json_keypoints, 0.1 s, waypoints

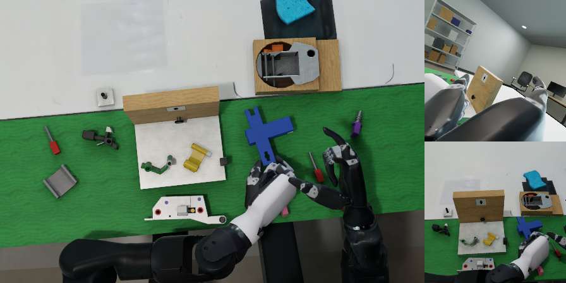R 397 -147 203, 38 89 26, 77 -46 44, 92, tips 6 75 176, 8 181 182, -6 94 121, -25 98 124, -43 98 120. L 412 -95 52, 81 14 -56, 20 -98 4, 25, tips 4 115 163, 5 165 168, 14 113 108, 34 116 106, 51 119 104. Camera 306 23 1218, 13 -1 -99, -5 -100 0
{"right": {"points": [351.5, -252.8, 171.2, 354.5, -120.6, 178.0, 440.4, -172.5, 227.6], "thumb": [6.3, 74.5, 176.4], "index": [7.6, 181.0, 181.6], "middle": [-6.4, 94.3, 120.6], "ring": [-24.6, 97.7, 123.8], "little": [-42.9, 98.4, 119.9]}, "left": {"points": [314.6, -111.7, 119.5, 416.8, -116.4, 53.0, 407.8, -72.7, 51.0], "thumb": [4.3, 114.9, 163.3], "index": [5.2, 164.9, 167.7], "middle": [13.9, 112.7, 108.3], "ring": [34.5, 115.7, 106.2], "little": [51.2, 119.4, 104.3]}}

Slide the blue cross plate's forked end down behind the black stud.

{"left": {"points": [325.2, -86.3, 166.7, 408.0, -99.5, 80.2, 403.2, -80.8, 75.1], "index": [5.2, 164.8, 167.7]}}
